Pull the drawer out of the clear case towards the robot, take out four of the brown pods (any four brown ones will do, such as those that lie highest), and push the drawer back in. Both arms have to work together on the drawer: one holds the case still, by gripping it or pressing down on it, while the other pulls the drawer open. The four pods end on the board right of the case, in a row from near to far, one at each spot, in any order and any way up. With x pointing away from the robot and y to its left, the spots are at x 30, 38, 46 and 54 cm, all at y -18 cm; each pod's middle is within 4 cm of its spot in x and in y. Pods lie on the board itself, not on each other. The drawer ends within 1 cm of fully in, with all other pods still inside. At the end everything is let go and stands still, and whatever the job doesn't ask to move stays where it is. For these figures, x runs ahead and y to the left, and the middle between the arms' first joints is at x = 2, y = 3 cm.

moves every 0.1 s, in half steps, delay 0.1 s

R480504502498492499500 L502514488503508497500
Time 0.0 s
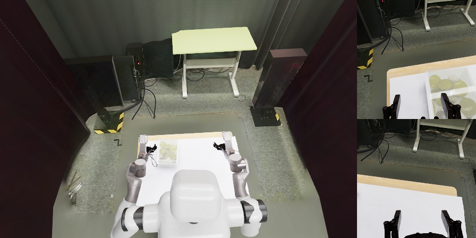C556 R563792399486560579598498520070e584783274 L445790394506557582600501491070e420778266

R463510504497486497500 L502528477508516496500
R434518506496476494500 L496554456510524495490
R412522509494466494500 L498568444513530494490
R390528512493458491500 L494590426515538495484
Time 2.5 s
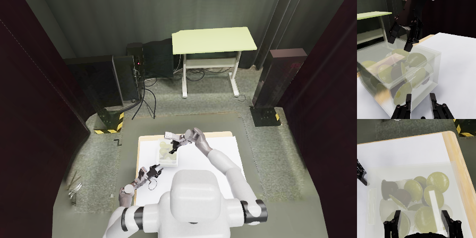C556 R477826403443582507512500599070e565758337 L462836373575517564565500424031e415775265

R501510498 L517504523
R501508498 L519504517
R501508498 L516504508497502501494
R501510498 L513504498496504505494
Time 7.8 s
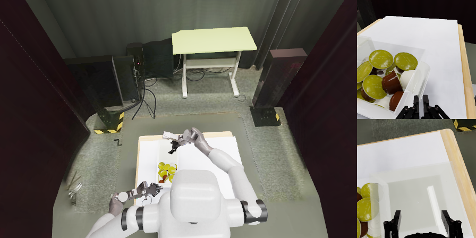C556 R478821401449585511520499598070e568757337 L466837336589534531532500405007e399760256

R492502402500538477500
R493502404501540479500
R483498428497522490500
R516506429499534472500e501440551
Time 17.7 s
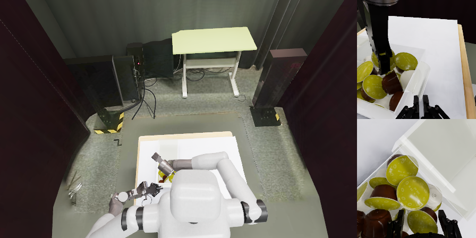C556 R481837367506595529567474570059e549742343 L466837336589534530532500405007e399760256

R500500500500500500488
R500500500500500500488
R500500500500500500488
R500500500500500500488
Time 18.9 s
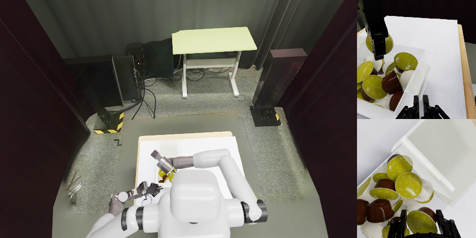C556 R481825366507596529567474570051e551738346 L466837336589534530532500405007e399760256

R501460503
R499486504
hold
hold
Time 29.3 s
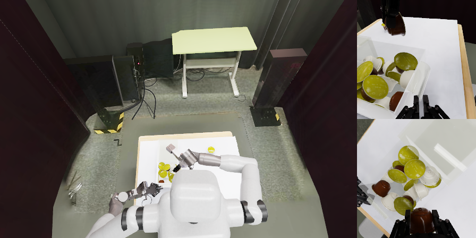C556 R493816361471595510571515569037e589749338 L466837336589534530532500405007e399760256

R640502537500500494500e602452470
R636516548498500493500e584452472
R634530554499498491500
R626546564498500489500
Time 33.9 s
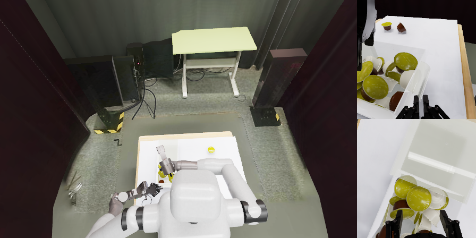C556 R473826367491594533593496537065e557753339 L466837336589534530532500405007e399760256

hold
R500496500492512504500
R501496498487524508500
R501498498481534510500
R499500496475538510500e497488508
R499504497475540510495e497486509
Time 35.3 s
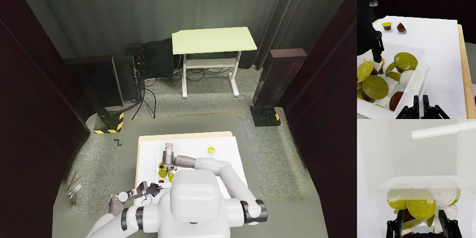C556 R471836368488599512599513494061e553755337 L466837336589534530532500405007e399760256

R497528501
R501518498
R501508496
R501502498500500500494
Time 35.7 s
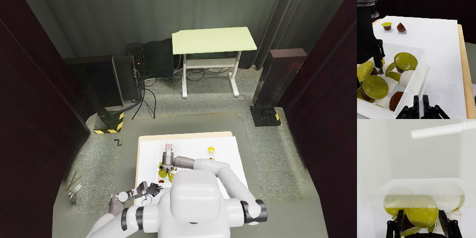C556 R471840368488599512599512494061e552756336 L466837336589534530532500405007e399760256

R501502498500500500494
R501502498500500500488
R501502498500500500488
R501502498500500500488
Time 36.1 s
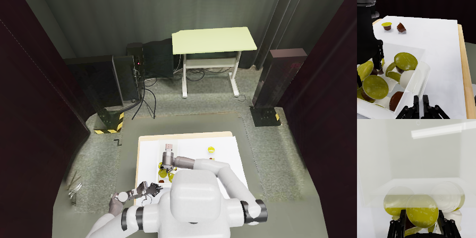C556 R471840368488599512599512494051e552756336 L466837336589534530532500405007e399760256

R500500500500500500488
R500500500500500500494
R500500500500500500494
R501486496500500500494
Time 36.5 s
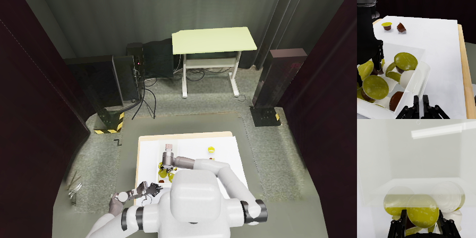C556 R471840368488599512599512494050e552756336 L466837336589534530532500405007e399760256

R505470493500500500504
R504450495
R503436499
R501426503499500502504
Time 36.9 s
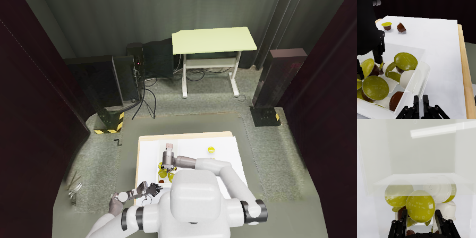C556 R472833366489599512599512494046e555755337 L466837336589534530532500405007e399760256

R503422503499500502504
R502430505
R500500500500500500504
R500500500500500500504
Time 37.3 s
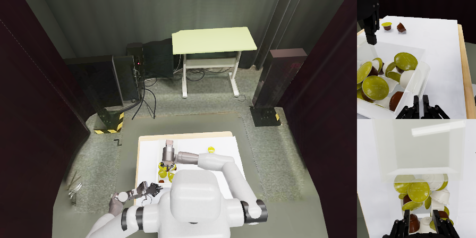C556 R472821365488599511599513493039e557749342 L466837336589534530532500405007e399760256

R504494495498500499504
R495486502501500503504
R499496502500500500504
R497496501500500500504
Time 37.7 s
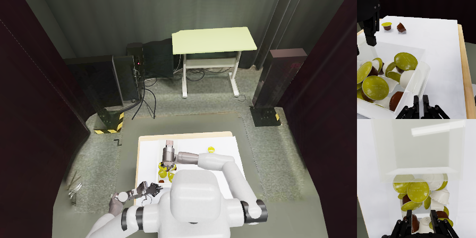C556 R473821365488599510599513493031e558749342 L466837336589534530532500405007e399760256

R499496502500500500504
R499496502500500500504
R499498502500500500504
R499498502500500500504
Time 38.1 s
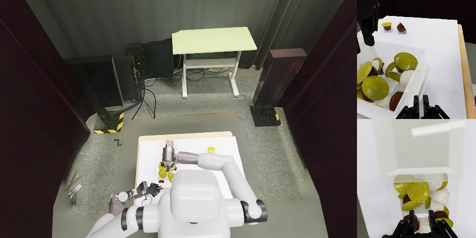C556 R473821365488599510599513493023e558749342 L466837336589534530532500405007e399760256

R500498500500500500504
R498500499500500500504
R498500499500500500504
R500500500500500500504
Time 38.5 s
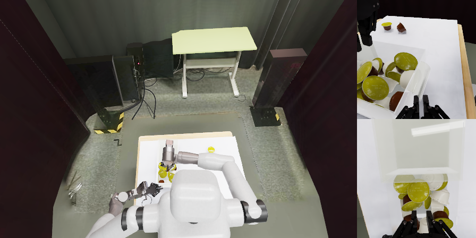C556 R472821365488599510599513493015e557749342 L466837336589534530532500405007e399760256

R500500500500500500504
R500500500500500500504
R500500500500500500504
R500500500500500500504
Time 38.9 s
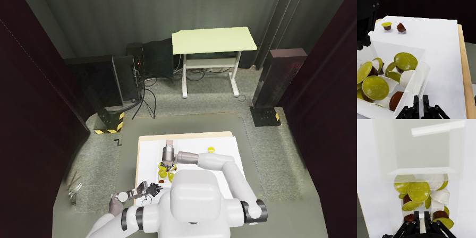C556 R472821365488599510599513493007e557749342 L466837336589534530532500405007e399760256

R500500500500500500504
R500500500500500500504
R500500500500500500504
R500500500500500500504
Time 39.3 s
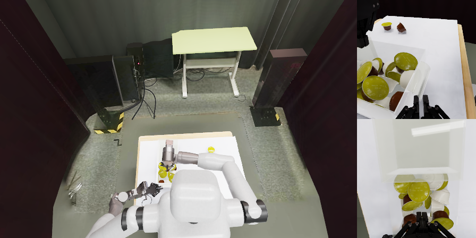C556 R472821365488599510599513493000e557748342 L466837336589534530532500405007e399760256

hold
R500502500504496499514
R500502500508492496508
R499504497511486493515
R496506499516482491510
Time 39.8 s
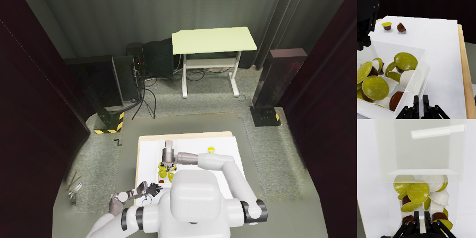C556 R472821365489599513599511497010e557748342 L466837336589534530532500405007e399760256

R497506497520478490523
R498506495521474488517
R496508494521474488526
R495508496523474489518
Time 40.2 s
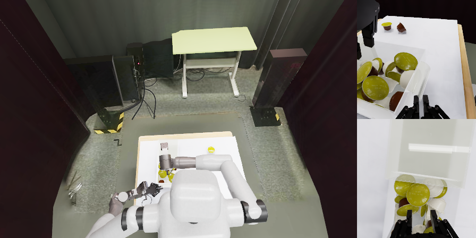C556 R472823365494596526599503514035e554747342 L466837336589534530532500405007e399760256

R497508497520476490523
R498506495516480491515
R497504497513484492514
R497502497510488495508e487478508
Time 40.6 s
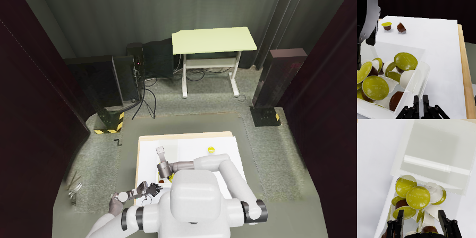C556 R472824365495593537596494528060e552746342 L466837336589534530532500405007e399760256

R499502497505494498500e491480507
R501498504
hold
hold
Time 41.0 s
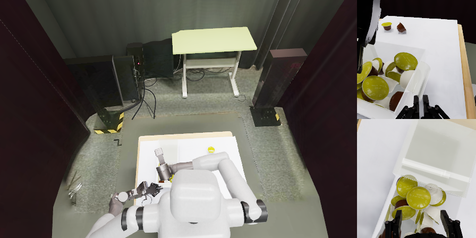C556 R471824365495591541594491532067e551744343 L466837336589534530532500405007e399760256

hold
R497520508
R497538516502500501500
R501546515
R502542513503500499500
R500534511
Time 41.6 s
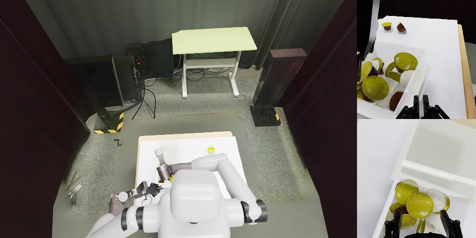C556 R470831368494590542594491532067e549745342 L466837336589534530532500405007e399760256

R501530509
R500528511
R500526511
R501516504
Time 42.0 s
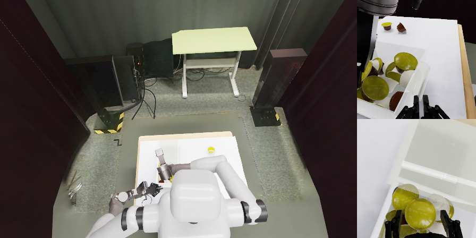C556 R470836370495590543594490532067e548747341 L466837336589534530532500405007e399760256

R501506498
R501502498500500500494
R501502498500500500494
R501502498500500500488
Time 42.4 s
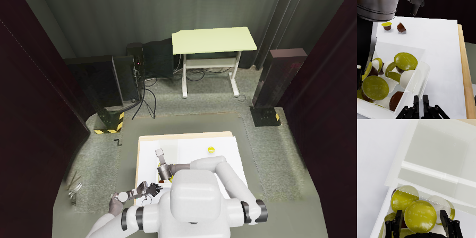C556 R470838371495590543594490532064e547748340 L466837336589534530532500405007e399760256

R501502498500500500488
R501502498500500500488
R500502500498500499488
R500502500498500499494
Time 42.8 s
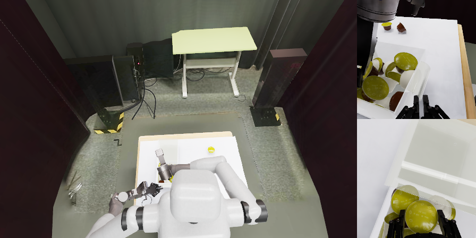C556 R470838371495590543594490532055e547748340 L466837336589534530532500405007e399760256

R500500500500500500494
R503486499500500500494
R506472500500500500504
R505452504
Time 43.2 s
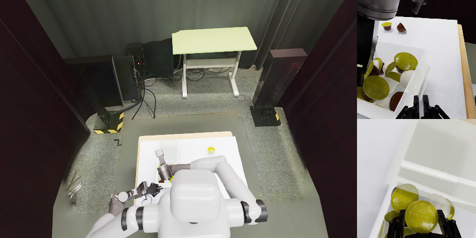C556 R471836370495590543594490532055e548747341 L466837336589534530532500405007e399760256

R505438504
R501428504
R502424505
R500432506
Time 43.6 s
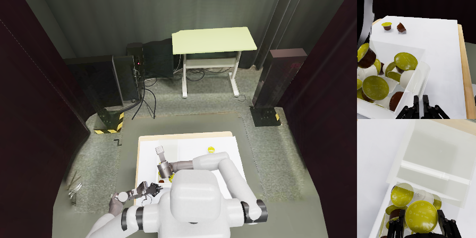C556 R472827370495590542594490532055e551743344 L466837336589534530532500405007e399760256

R500444506
R499468504
R499486504
R499496502
